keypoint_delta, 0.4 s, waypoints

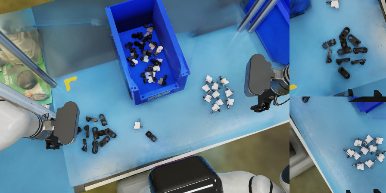R 341 716 193, 0 100 0, 20 0 98, 46. L -262 753 88, 0 100 0, -5 0 -100, 44. Camera 908, 0 96 27, 100 0 0

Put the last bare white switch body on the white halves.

R430502469506498501477500495 L500500500500500495500500504
